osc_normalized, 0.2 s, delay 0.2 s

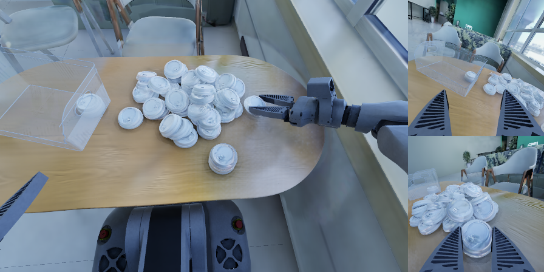R 644 -307 44, 52 73 -43, 75 -64 -16, 66. L 358 250 186, 93 -2 -35, 10 -94 32, 119. Camera 254 -87 545, 48 -5 -88, -6 -100 3

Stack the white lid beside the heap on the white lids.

[-0.074, 0.056, 0.145, -0.019, 0.009, -0.041, 0.09, 0.000, 0.000, 0.000, 0.000, 0.000, 0.000, -0.98]
